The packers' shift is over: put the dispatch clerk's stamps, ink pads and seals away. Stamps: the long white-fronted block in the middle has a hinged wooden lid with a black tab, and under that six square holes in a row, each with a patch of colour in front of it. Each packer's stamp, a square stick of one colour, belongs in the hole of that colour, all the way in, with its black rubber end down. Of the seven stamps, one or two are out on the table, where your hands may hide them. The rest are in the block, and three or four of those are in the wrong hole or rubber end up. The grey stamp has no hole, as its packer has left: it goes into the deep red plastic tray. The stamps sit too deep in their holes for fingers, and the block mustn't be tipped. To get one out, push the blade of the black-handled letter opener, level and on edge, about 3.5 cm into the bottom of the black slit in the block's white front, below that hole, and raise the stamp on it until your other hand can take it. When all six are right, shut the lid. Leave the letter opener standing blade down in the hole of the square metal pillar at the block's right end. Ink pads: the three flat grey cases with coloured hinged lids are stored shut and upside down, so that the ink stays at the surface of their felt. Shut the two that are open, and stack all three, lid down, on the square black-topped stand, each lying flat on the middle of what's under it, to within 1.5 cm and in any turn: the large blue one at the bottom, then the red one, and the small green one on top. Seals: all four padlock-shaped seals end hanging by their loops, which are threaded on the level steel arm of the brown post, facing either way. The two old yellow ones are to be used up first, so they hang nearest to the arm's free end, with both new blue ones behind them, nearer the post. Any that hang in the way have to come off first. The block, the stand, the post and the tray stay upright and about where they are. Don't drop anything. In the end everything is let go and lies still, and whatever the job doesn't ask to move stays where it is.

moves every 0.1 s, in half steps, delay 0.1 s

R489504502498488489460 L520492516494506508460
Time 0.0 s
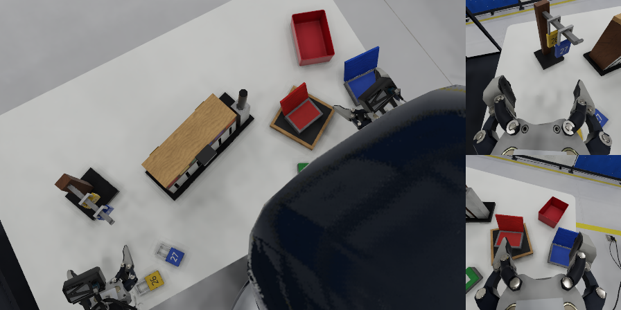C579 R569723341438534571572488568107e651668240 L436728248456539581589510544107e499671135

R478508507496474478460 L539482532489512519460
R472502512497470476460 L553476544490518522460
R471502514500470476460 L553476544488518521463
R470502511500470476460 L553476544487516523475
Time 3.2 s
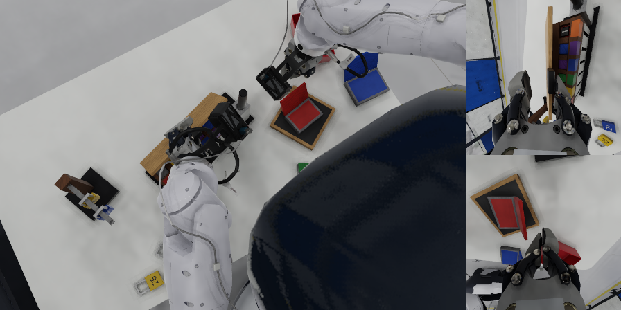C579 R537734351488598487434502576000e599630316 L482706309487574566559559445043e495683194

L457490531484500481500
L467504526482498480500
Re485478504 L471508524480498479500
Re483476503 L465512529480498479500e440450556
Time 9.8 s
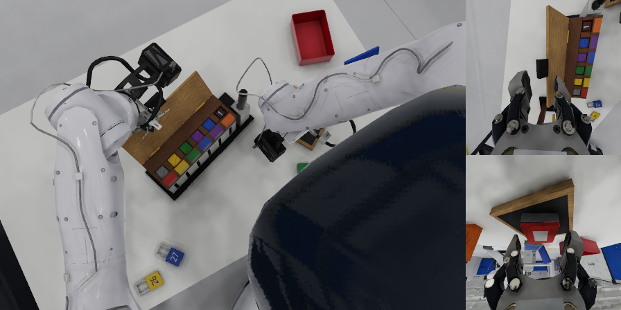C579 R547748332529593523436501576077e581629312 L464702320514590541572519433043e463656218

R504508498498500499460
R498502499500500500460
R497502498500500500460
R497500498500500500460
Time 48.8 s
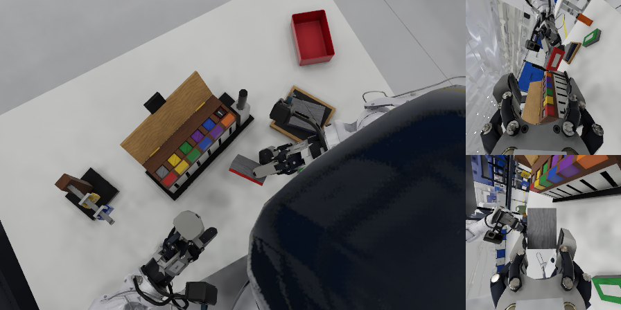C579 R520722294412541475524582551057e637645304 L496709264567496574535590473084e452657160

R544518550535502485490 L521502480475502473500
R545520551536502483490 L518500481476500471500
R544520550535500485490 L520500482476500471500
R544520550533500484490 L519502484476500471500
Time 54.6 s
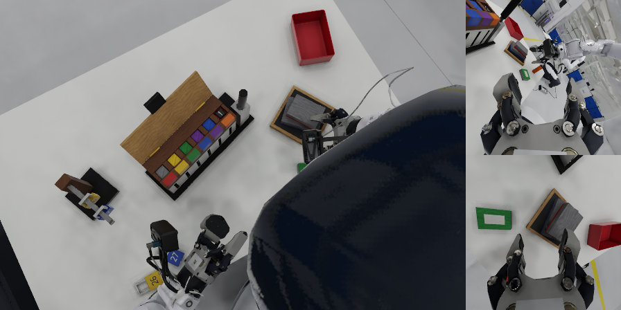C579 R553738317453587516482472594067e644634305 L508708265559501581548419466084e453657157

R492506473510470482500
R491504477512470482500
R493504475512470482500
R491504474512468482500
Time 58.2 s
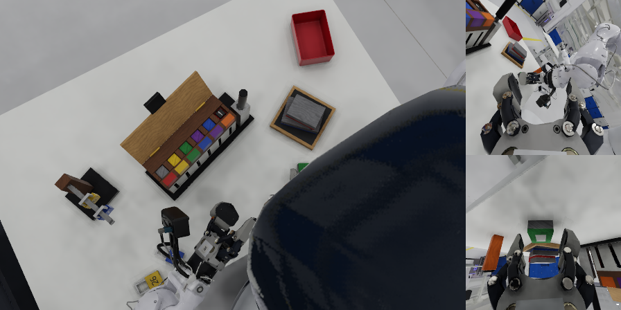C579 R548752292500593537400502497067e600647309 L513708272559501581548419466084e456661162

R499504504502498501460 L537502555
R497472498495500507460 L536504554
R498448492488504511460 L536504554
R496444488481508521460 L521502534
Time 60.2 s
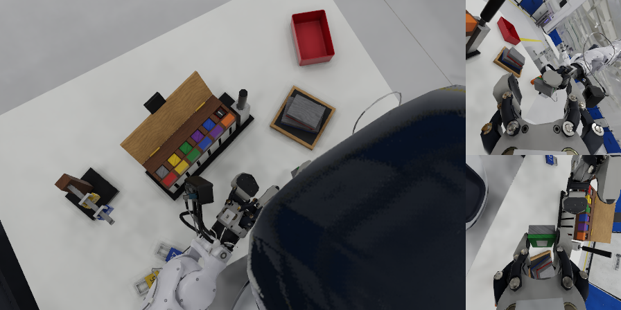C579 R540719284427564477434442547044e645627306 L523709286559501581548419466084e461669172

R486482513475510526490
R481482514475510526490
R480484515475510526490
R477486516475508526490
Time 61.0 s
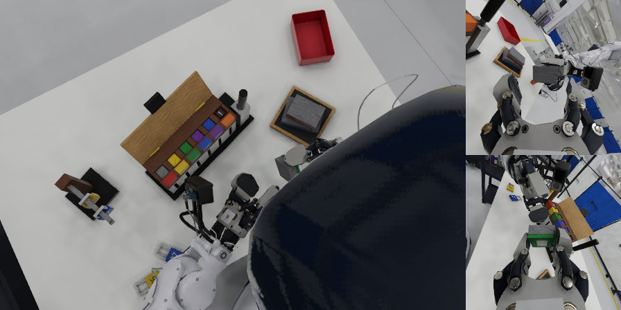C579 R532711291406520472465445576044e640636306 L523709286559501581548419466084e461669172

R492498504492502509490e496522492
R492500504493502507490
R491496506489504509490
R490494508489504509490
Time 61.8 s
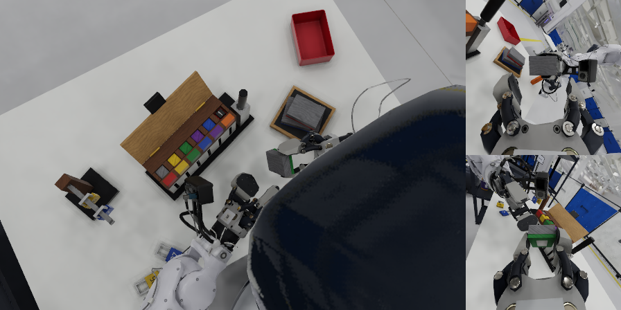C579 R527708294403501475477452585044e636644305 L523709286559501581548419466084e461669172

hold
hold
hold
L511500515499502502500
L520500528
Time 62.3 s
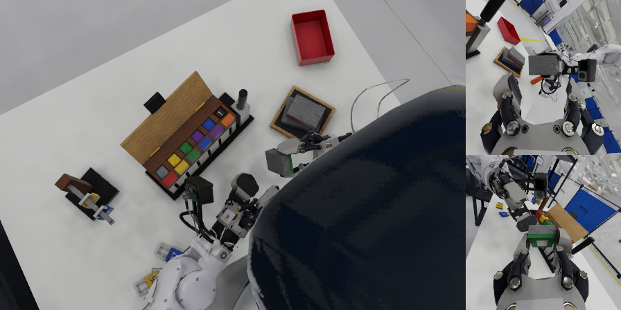C579 R527709294403500475478453585044e635645305 L523709287559501581548419467084e461669173

L521494529
L511498515
L508500513
L509502516
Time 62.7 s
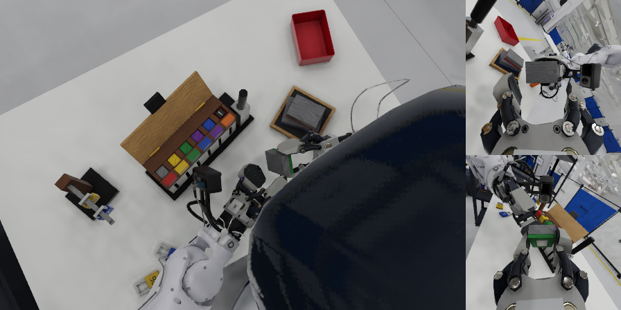C579 R527709294403500475478453585044e635645305 L526709291559502580548419466084e463671177

L510500514
L509500511
L509500511
L508498513
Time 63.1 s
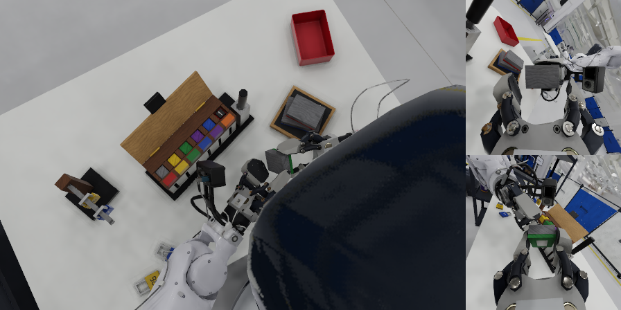C579 R527709294403500475478453585044e635645305 L528709294559502581548419467084e464672179

L506500512
L504500508
L503500502500500500460
L500500500500500500460
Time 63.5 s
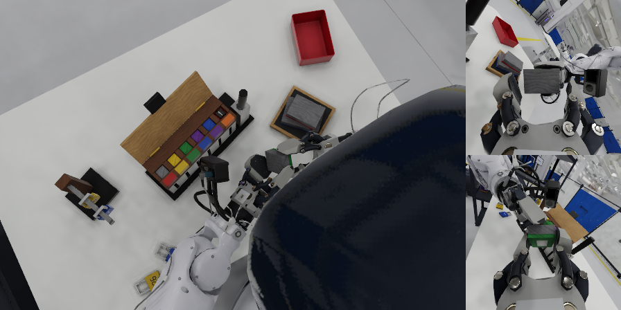C579 R527709294403500475478453585044e635645305 L530709296559502580548419466080e465673181

L500500500500500500460
L500498500502500501460
L500498500502500501460
L501500498500500500460
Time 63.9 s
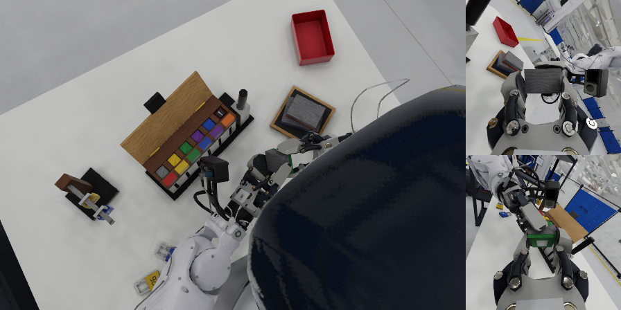C579 R527708294403500475478453585044e635645305 L529709296559502581548419467063e465673181

hold
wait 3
R500500500500500500519
R500500500500500500519
R500500500500500500516
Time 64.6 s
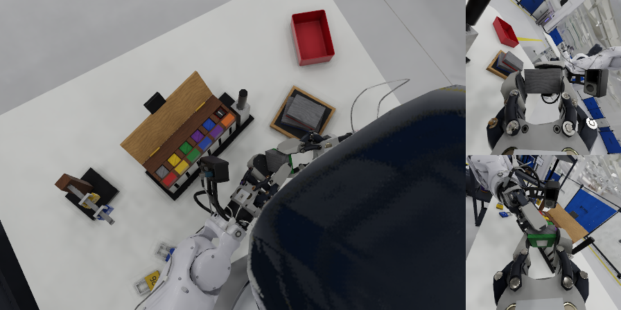C579 R527709294403500475478453585051e635645305 L530709296559502581548419467063e465673181

R500500500500500500505
hold
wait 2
R514500505 L497500498
R527500507 L495500497
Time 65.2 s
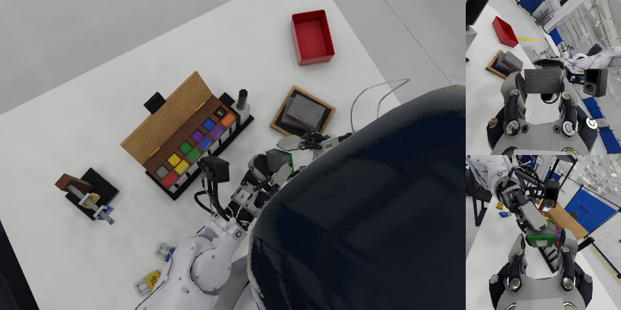C579 R527708294403500475478453585061e636644305 L530709296559502581548419466063e465673180

R538502509 L497500498
R540502508
R553508515499496487485
R562512519495490475485
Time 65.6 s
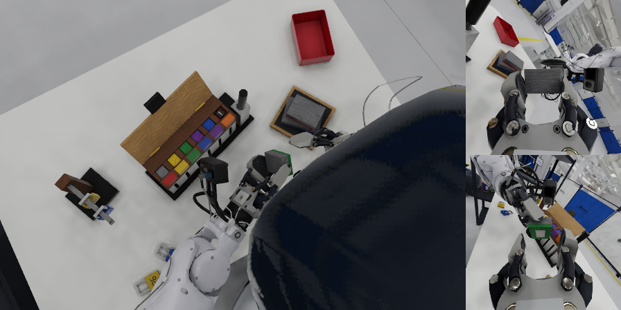C579 R535709296403502474476454586059e639642304 L529709295559502581548419467063e465672181

R566510528497488473490 L509508516497504515490
R563508529498486474500 L519520532493508532490
R563516529497488473500 L524514543493510534490
R562520530498490474500 L525514541493510534490
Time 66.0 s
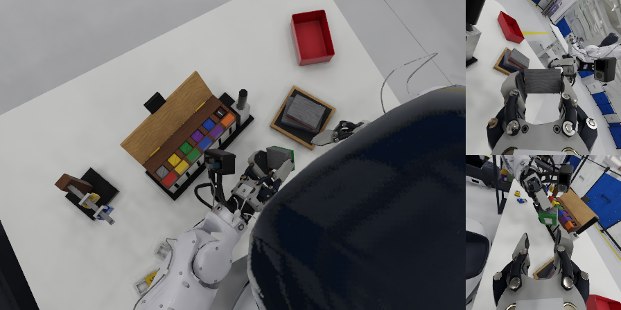C579 R548712299409519464459464584047e645634304 L531713299561514578559426468063e464672184

R561526528498488474500 L525518541493510534490
R559526526498488474500 L525518541493510534490
R558528528498490474500e511494495 L522520542492510536490
R558530528497490476500e508498496 L522520542492510536490
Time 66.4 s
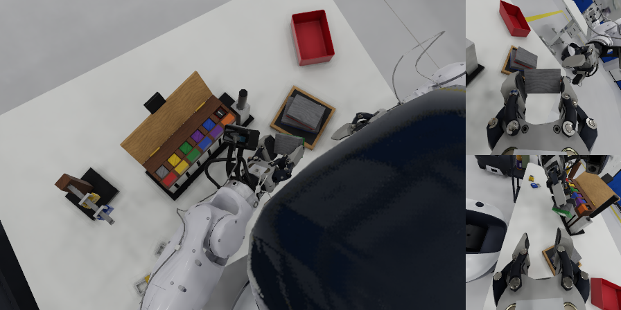C579 R560718304418535455445476580047e648629304 L536718307560535572574441467063e465670195

R558534525497490476500 L521520544492510536490
R556538521497490476500 L522520542493508534490
R548538521498490479500 L522520542493508534490e532490563
R548542521498490479500 L523522540491510535490
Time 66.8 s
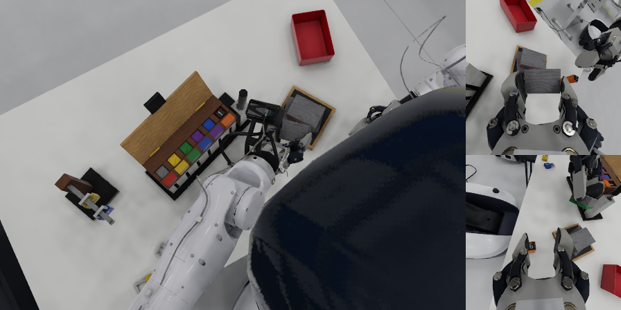C579 R572725308429547447436488576047e647630304 L541723315553554565585460465063e469667208

R550544520496490478500 L521520544491510535490
R546540517496490481500 L516518540493508534490
R528526512499494487500 L511512527497504522490
R510510507 L510514524496506519490
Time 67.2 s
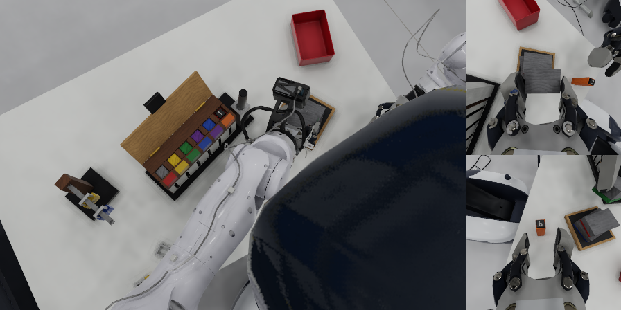C579 R581733311440555442430500571047e642633306 L545727322542569559590478461063e477663221

L508518527493506524490
L512510528494506523490
L507506517498502513490
L503508514499502512490
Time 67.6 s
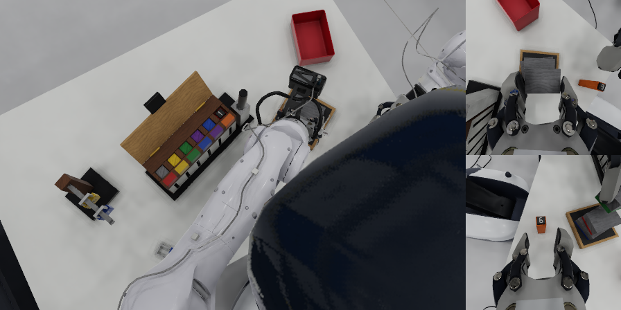C579 R582734312441556441430501571047e642633306 L547730327534577554590489458063e484660229

L503510514496502512490
L507504515498502511490
L504504515499502512490
L503508514499502512490
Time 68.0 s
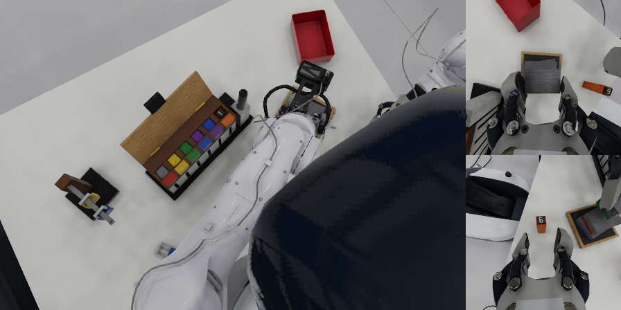C579 R582734312441556441430501571047e642633306 L548732329528580552590497457063e490658233

L505506513498504511490
L503504509497502508490
L500500507
hold
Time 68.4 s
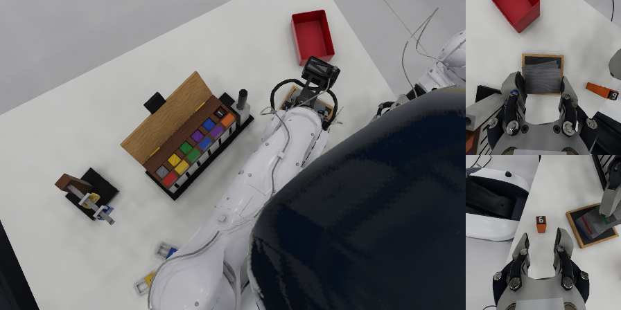C579 R582734312441556441430501571047e642633307 L549733331525582551589500455063e494656235

hold
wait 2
R486512485493496507500 L499520504
R472526473486490513500 L499542504501500503490
R467536463489492509500 L501540498
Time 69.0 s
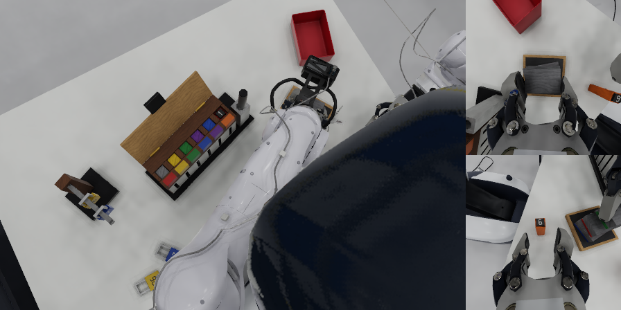C579 R580735310440551438428500570047e639635307 L549735332524582551590501455063e495656236

R467536460494496505500 L499524497
R481520475496498502460 L500508500500500500520
R494506491499498502460 L499506497500500500520
R502502501500500500466 L499506497498500499517
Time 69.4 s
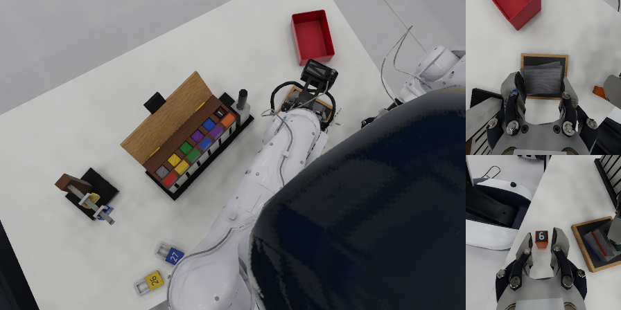C579 R575740304441546434426501567028e633642307 L549739332524582551589502455070e499657236

R500502500500500500479 L499502497500500500507
R498500499500500500479
R498500499500500500479
hold
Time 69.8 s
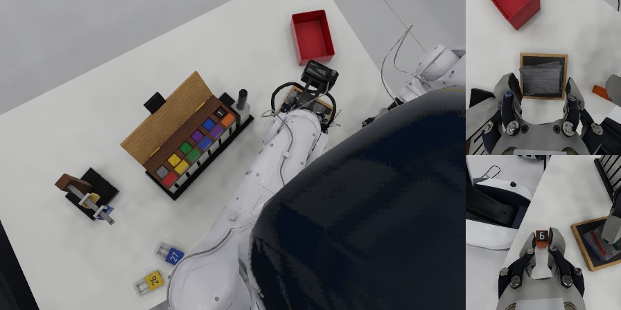C579 R575740305441546434426501567022e633642307 L549739332524582551589502455082e498657236

hold
R503484502509496497490 L494474491
R507470505518492495490 L489448480
R510470510526490494490 L478444475508500496463
R511482512532486493490 L470454470513500492463
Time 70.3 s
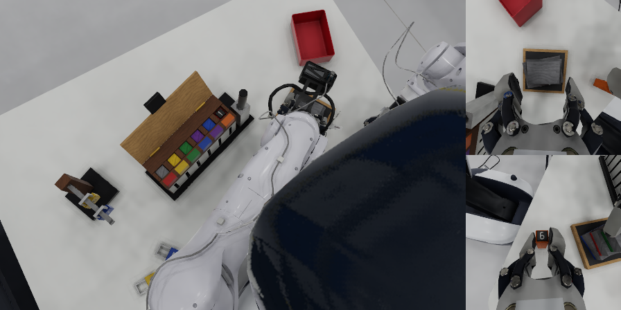C579 R576738305446555436423498564022e637636307 L547734329523582552590502456078e491657233

R509484511532484493490 L458470462516500491472
R508488510535484492490 L458476462518500491489e427526433
R509490508535486492490 L458482459518498491500e437526430
R509492508533486491490 L458480459517498490500
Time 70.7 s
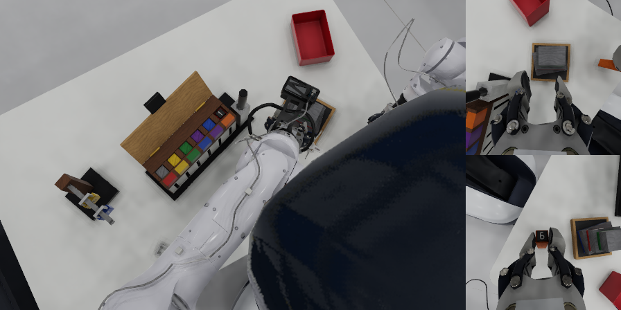C579 R579737307457573447416489553022e645628306 L538728321527574561590503457045e474660222

R510496510533484491490 L457480460517498490500
R509496508532484493490 L454480461518498491500
R509500508533484491490 L455482459517498493500
R510504507533484491490 L455482459516498491500
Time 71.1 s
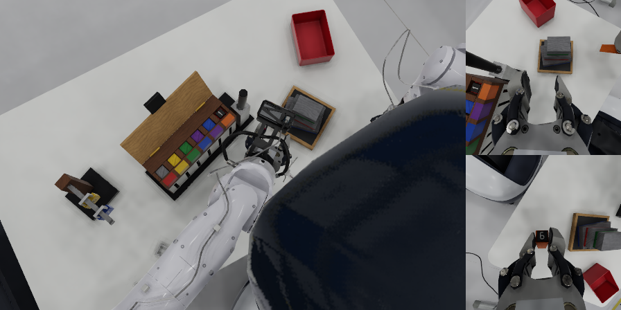C579 R582737309469588463409484539022e650623304 L528724313531564571591503458045e463662208

R508504506533484491490 L454480461516498491500
R511506505531486490490 L452480460517498493500
R511506502531484490490 L454480461518498491500e476500425
R512506504533484491490 L455484459517498493500e482500427
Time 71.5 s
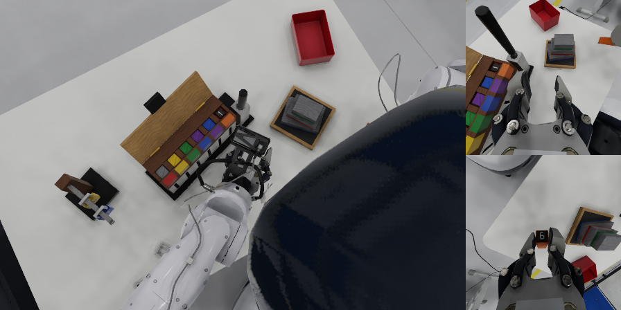C579 R584739312480597487404483522022e653622302 L517720304534551579591503459045e455661193

R512510501530484492490e510508490 L452484460516496491500
R514514500531484490490 L452482460516496491500
R514518497531486490490 L451482462517498493500
R513520495530484489490 L452482460517498493500
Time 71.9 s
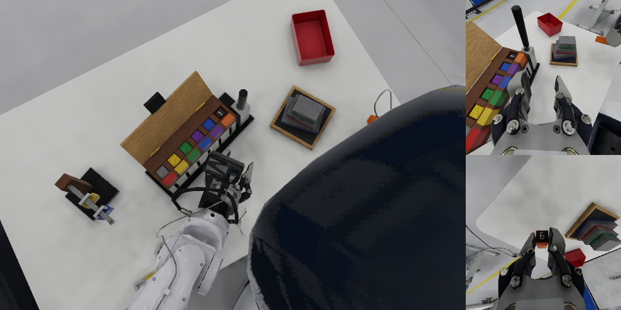C579 R586740314487599508401486509022e653623301 L509717297535540585592502461045e451659181

R512522496530484489490 L450484460517496493500
R511522498530484489490 L452484460517498493500
R512524496530482489490 L471492478508500496500
R512526496531482490490 L486500495
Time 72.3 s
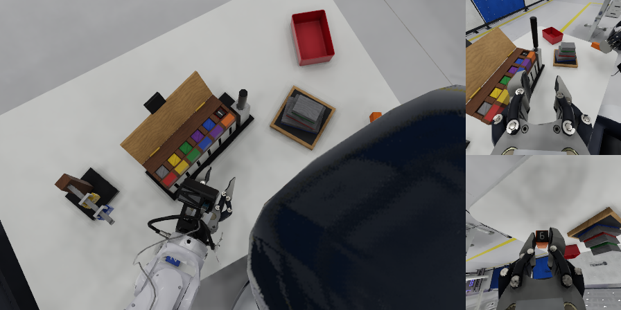C579 R589744316492595531400494495022e651628302 L500714289536527589593501463045e449656172

R513542495524488490490 L498496503
R511550495516492491490 L498496503
R505536496508494496490 L498496503
R503520495 L499496502
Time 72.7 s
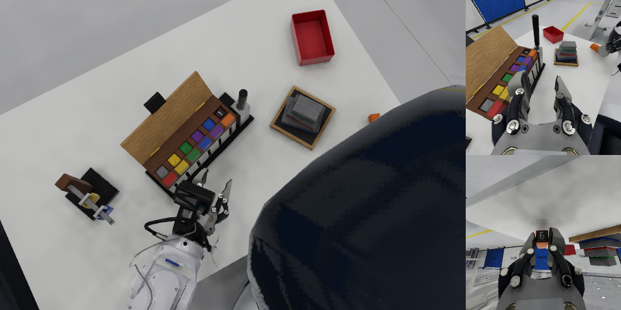C579 R591751316495589546401501486022e646635303 L499714289536527589593501463045e449656171

R501512498
R500508500500500500519
R500504500500500500519
R502502501500500500515
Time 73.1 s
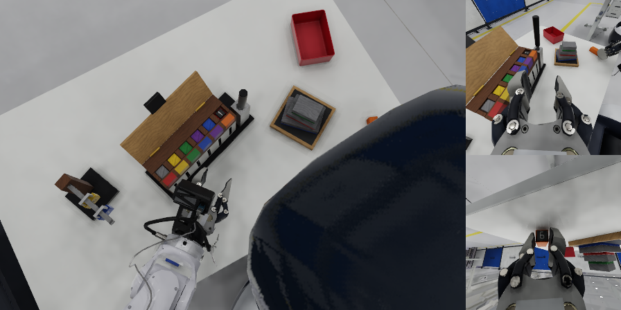C579 R591753315494588546401502485030e645637303 L499714289536527589593501463045e449656171

R500500500500500500505
hold
hold
hold
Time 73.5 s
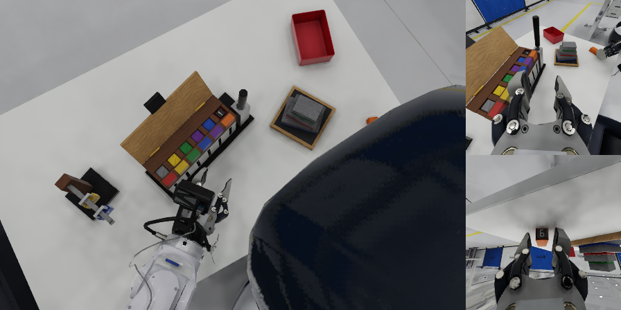C579 R591753315494588547401502485040e645637303 L499714289536527589593501463045e449656171

R500488500
R500480500
R502478501
R502480501
R500482500e500484507
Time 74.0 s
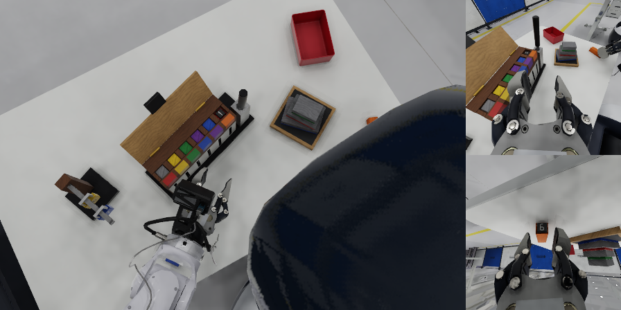C579 R591750315494588546401501485040e646635303 L499714289536527589593501463045e449656171

R500484500e497484508
R497482505
R497482505
R501488503
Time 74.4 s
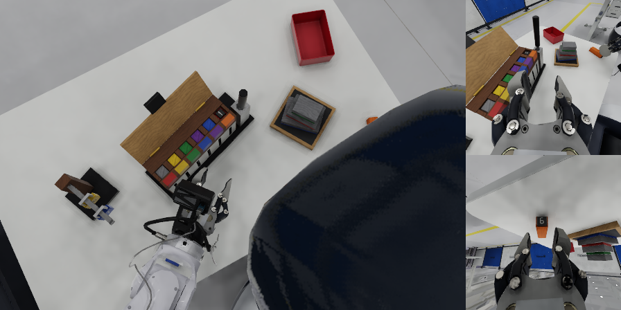C579 R591746315494588546401501485040e646632304 L499714289536527589593501463045e449656171

R500494500
hold
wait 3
R473480503502492501500
R447460507505484503500
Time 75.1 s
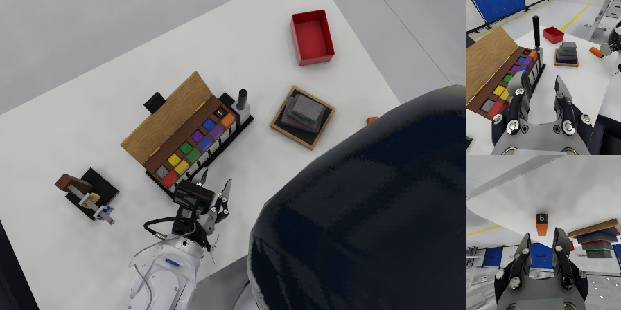C579 R590745315494588546401502484040e647631304 L499714289536527589593501463045e449656171

R419440512508478506500
R407434511508474506500
R400432511507472507500
R402434512507474507500
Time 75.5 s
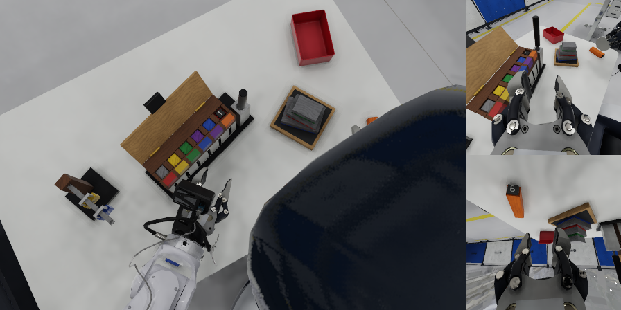C579 R575734317484586549405501468040e644629306 L499714289536527589593501463045e449656171

R416446513508478506500
R426456509508480506500e457476527
R434464508507480505500e455474527
R432462511507480505500
